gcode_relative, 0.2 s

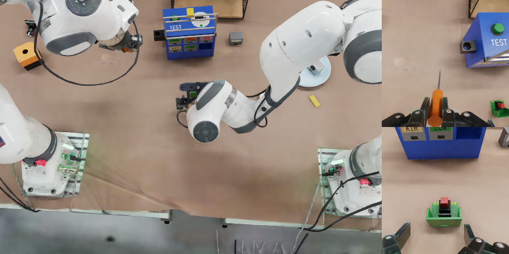R 238 33 23, 66 9 -75, 12 -99 -1, 77. L 302 255 227, 31 -3 -95, 11 -99 7, 18. Camera -250 19 1061, 34 2 -94, 6 -100 0

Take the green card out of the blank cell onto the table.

T1 G91 G1 X-6.4 Y0.5 Z20.9 A-1.1 B3.1 C0.0 S78.4
T2 G91 G1 X20.8 Y-5.5 Z10.4 A-4.3 B3.9 C15.0 S0.0
